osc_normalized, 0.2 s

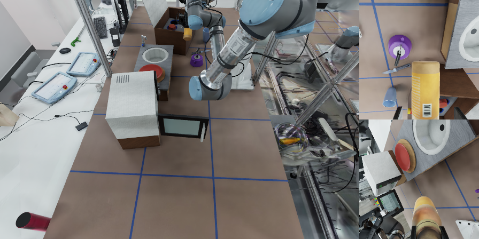R 363 -221 372, 5 83 -55, -44 -48 -76, 37. L 364 -110 367, 7 -56 -82, 100 0 8, 76. Camera 380 1125 1014, 2 -57 -82, -100 -4 0

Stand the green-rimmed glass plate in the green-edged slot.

[0.000, 0.000, 0.000, 0.000, 0.000, 0.000, 1.00, 0.000, 0.000, 0.000, 0.000, 0.000, 0.000, -0.75]
